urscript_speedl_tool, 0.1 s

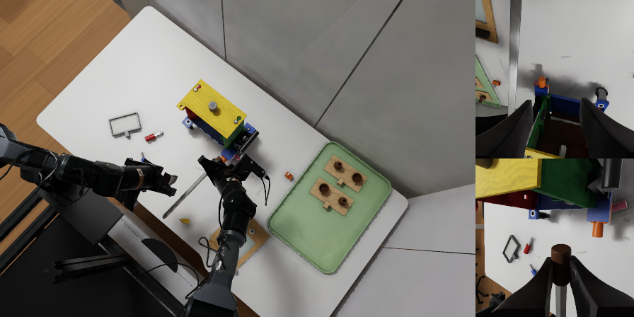R -61 997 202, -30 75 59, 66 61 -44, 18. L -200 980 168, 40 89 20, -80 23 55, 47. Camera 1191, 0 98 22, 100 0 0

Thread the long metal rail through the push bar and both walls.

speedl(in_tool([0.027, 0.104, -0.052, -0.22, 0.25, 0.33]), a=5) # right
rq_move(255) # right
speedl(in_tool([-0.024, 0.002, 0.002, -0.02, -0.06, -0.03]), a=5) # left
rq_move(131) # left
